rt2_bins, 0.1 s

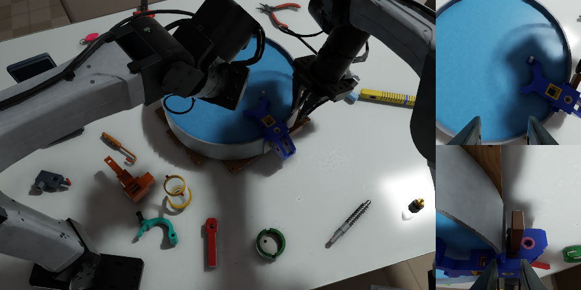R 332 -59 98, -33 36 -87, -71 -70 -2, 18. L 302 78 214, 57 -13 -81, -30 -95 -6, 35. Camera -88 -1 737, 46 12 -88, 13 -99 -7

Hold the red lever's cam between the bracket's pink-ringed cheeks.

0 128 128 128 128 128 128 209 128 128 128 128 128 128 167
